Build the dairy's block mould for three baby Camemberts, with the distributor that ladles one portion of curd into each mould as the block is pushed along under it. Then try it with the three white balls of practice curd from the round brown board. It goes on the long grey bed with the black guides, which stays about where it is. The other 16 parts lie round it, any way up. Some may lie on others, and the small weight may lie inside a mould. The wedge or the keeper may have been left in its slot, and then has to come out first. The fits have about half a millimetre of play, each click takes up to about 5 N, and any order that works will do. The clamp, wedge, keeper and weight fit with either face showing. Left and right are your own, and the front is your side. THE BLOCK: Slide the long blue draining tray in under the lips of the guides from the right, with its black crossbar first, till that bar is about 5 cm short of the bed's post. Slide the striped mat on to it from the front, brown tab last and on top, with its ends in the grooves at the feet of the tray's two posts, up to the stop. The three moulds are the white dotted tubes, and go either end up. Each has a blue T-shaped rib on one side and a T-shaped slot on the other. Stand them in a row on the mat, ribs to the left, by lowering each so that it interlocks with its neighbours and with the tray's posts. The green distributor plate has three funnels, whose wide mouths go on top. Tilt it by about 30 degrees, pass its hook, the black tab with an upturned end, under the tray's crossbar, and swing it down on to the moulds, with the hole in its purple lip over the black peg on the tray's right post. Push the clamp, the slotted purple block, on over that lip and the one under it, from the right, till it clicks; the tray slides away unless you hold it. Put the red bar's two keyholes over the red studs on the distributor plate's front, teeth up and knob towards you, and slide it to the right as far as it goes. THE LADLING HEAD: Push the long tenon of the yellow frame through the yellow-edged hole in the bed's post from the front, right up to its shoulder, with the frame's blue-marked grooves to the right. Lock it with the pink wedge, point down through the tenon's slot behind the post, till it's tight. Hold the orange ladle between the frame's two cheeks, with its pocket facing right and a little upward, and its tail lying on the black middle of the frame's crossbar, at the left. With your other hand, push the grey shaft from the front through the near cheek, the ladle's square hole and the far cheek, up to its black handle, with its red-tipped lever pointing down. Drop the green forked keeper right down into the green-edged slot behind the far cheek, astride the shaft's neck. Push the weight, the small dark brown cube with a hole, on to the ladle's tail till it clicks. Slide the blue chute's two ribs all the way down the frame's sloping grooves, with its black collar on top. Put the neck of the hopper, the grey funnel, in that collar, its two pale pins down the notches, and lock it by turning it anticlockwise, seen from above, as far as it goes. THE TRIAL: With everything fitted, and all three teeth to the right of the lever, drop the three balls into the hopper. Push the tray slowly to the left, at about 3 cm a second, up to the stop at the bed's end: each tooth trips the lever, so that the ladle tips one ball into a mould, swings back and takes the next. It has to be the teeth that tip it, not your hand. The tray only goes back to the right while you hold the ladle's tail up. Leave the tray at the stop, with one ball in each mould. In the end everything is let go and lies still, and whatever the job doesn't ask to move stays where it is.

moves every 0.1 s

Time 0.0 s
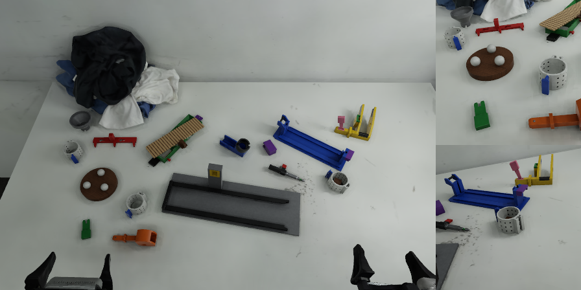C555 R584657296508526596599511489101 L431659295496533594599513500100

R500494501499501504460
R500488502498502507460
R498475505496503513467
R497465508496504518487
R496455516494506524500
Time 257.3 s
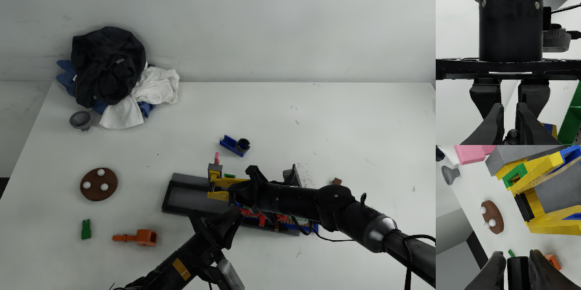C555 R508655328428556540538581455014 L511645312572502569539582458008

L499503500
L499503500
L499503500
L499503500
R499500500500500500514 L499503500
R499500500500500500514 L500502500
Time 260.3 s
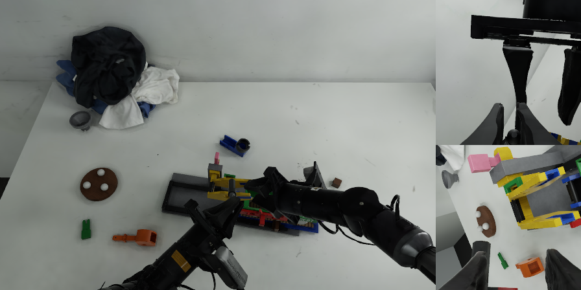C555 R520650326433560544548580464035 L510635316568495573551574457008

R538517522520498473500 L485439532488490473493
R540513525522497472500 L484449536483490473493
R540510525523496471500 L484461536479491473493
R539506524523495471500 L485479535475493476493
R538504524523495470500 L487491534473494477493
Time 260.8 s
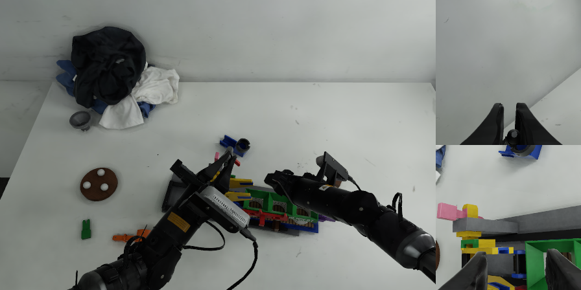C555 R533655335454566560576564489035 L505618330555493583578539451008

R536499523522495471500 L489500531472494478493
R535496522522495471500 L490505528472495478493
R533493521522494471500 L491510526472495478493
R531491521522493470500 L493514525472495479493
R528488519522492470500 L495515522472496479493
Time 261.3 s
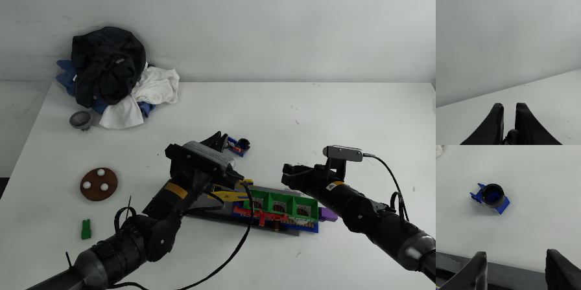C555 R545653343471560575595530512035 L502618341549509587587494452007

R525487518522492470500 L496514520472496478493
R522485516521492471500 L497513518472496477493
R519484516521492471500 L499512516472496477493
R516482514521491471500 L500510514473497477493
R513482512521490471500 L501509512473497477493
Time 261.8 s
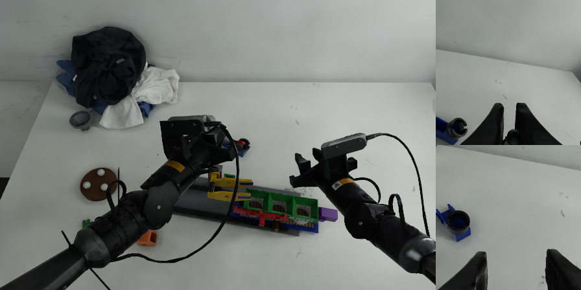C555 R551646349480545587595487528035 L501621347549525583580450468007

R509482510521489472500 L502507509474498476493
R505482508521489472500 L503505508474498476493
R501481506521488473500 L504504506473499476493
R498482504521488473500 L505503504473499476493
R494484501521487473500 L506504502473499476493
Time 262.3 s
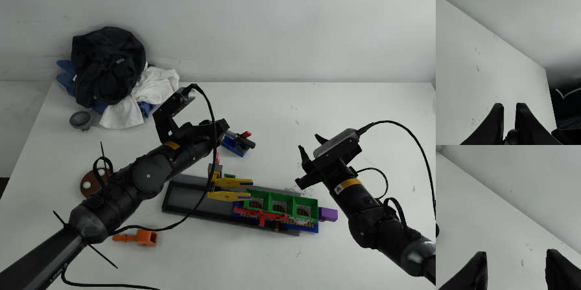C555 R551638351477526594577446534035 L503621350557536574558419494007

R491485499521487474500 L506505500473500477493
R487488496521486474500 L505508498472500477493
R485490494521486475500 L505510495471501478493
R481492490520484476500 L505516492470500480493
R479494487520484476500 L504521490470501482493
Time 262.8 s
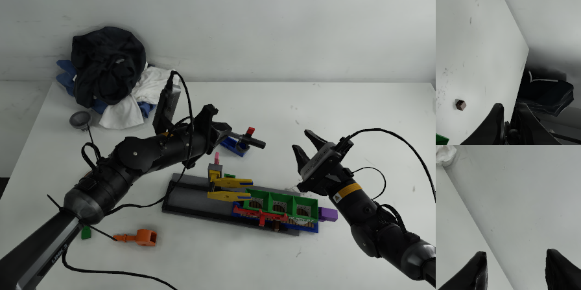C555 R544632348462509592545415527035 L504624348567543560531410530007

R476497483520483477500 L502525488472500485493
R474500480520482478500 L501526488474500487493
R474503476520481480500 L501525489477500490493
R473505473519480481500 L500525490480500492493
R475507472517481484500 L500522491484501494493
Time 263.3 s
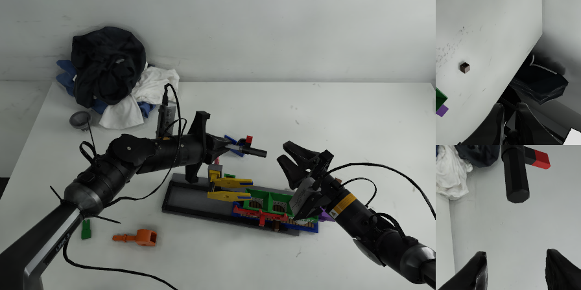C555 R533631338439499579513401508035 L504631345574549547517419557007

R478507474515483487500 L499519492487501495493
R484507479511487491500 L500515493490501496493
R488507483508489493500 L500513494491500497493
R489506491505493496500 L500510495494500498493
R488505497504495498500 L500508497495500499493
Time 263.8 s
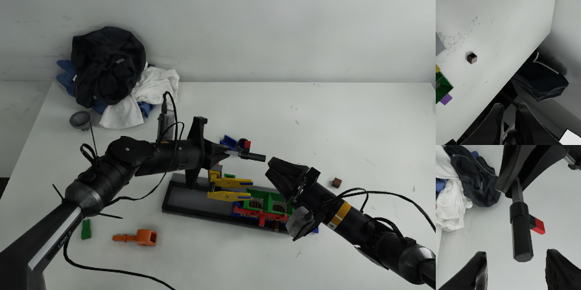C555 R526633331426496567501400495035 L504634343575550543513425565007

R492504501502498499500 L499507498497501499493
R496502502 L500506498
R499499503 L500506498
R501499504 L500506498
R501499504 L500505498
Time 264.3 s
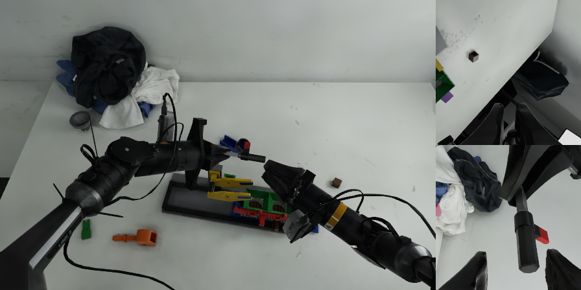C555 R524634330424497565499400494035 L504635343576550541513426566007

R501499504 L500503499
R501499504
R501499503
hold
hold
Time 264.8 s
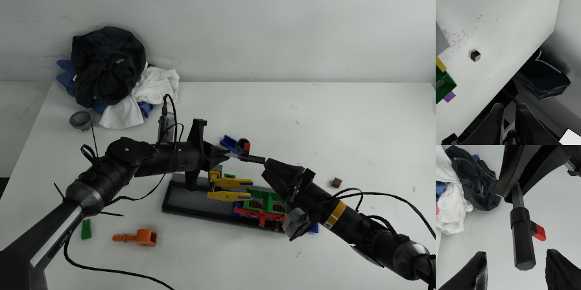C555 R524634331425496566500400494035 L504636342576550541513426566007

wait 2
R499499501500501499500
R498497502500503497500
R497497503500505496500
R497497503499506495500
R496498505499504497500
R494499507499502498500
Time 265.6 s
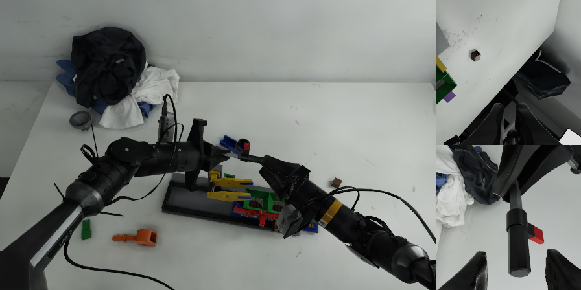C555 R522632332428498569497400494035 L504636342576550541513426566007

R492500508
R491502509
R492504510
R492504510
R493504509
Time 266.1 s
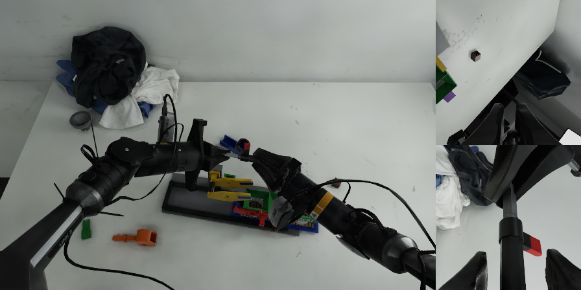C555 R519631336427497569497400493035 L504636342576550541513426566007

R494504507
R496504505
R498504503
R499504502
R500504501
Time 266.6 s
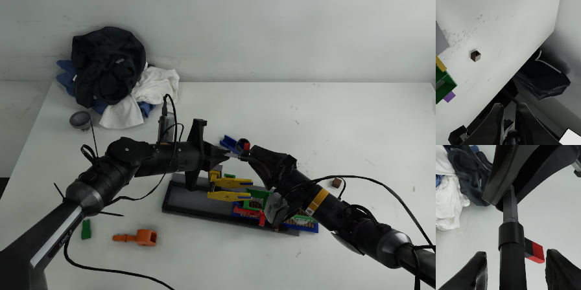C555 R517631337428497569497400493035 L504636342576550541513426566007

R500504501499501499471
R500503501499501499471
R500502500499501499484
R500501500500500500492
R500501500500500500493
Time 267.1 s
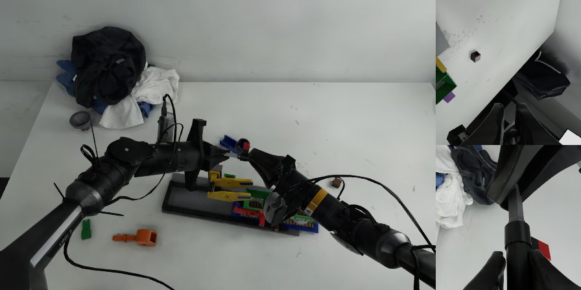C555 R517632338428499570496400494014 L504636343576550541513426567007

R500500500500500500493
hold
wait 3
L500500500500500500515
L500500500500500500515
L500500500500500500512
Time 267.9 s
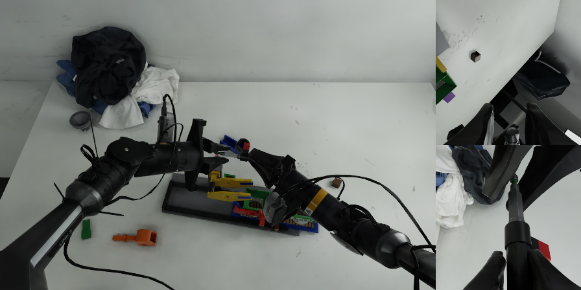C555 R517632338428499570496400494014 L504636343576550541513426567020

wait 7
L494496497
L488493494
L480488489
L473483486501500501500
L461495490496496507500
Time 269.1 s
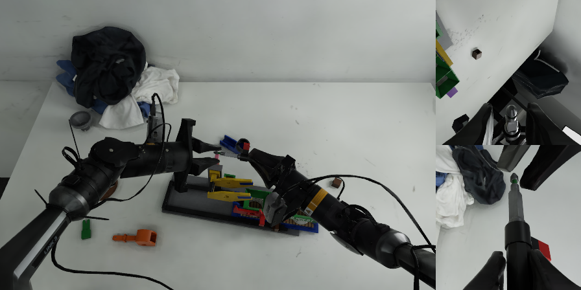C555 R517632338428499570496400494014 L499633340576550541513427567021

L452510495491493513500
L448534493484490516500
L447548490480489517500
L449554484478489517529
L449557479477488517529
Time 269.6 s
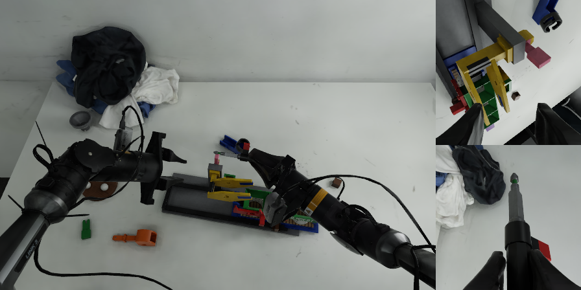C555 R517632338428499570496400494014 L478647336558574535517447583041

L448556475476488516516
L448556472476487516500
L450555467476488516500
L452555462475488515500
L459550462476490513500
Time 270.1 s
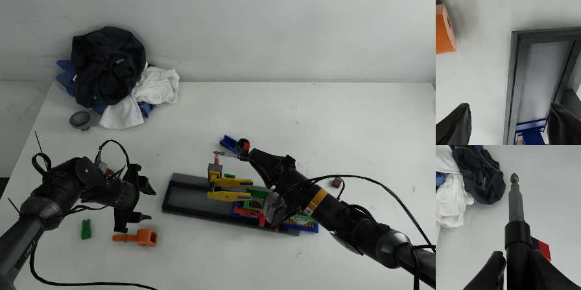C555 R517632338428499570496400494014 L460666325538591518512476596049

L467544463478492511500
L477535471484495508500
L484528479488496506500
L492522487493498504500
L496518493496498502500
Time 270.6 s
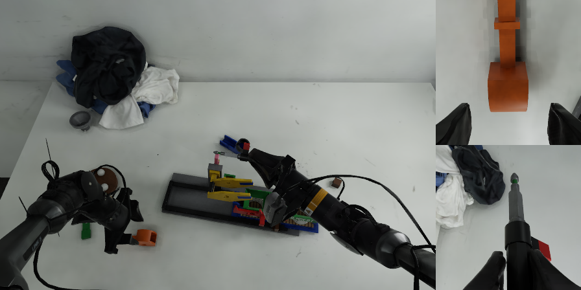C555 R517632338428499570496400494014 L451680314527596499506500600049

L498513497
L498508499
L499505500
L499504500
L499503500
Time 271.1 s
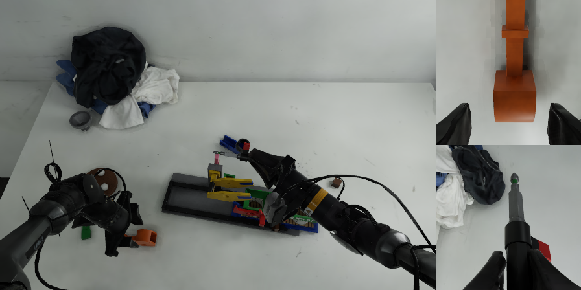C555 R517632338428499570496400494014 L451681313527596498505500600049

L499503501
L499503500
L499502500
hold
hold
